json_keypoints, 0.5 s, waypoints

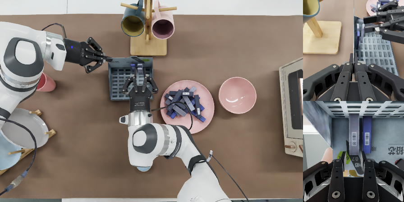R 643 40 108, 98 1 -21, -1 100 0, 32. L 683 158 133, 1 -77 -63, -100 -1 0, 3. Camera 439 -1 854, 12 0 -99, -1 -100 0
{"right": {"points": [525.3, 39.1, 132.4, 643.0, 14.5, 107.5, 642.5, 66.1, 107.6]}, "left": {"points": [682.1, 250.4, 209.0, 671.4, 157.5, 132.9, 694.6, 157.7, 132.9]}}

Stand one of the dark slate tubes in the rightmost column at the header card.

{"right": {"points": [487.7, 34.5, 194.5, 595.6, 6.9, 143.1, 597.7, 57.8, 145.7]}, "left": {"points": [682.3, 252.1, 204.1, 672.0, 160.0, 127.1, 692.2, 160.1, 126.9]}}
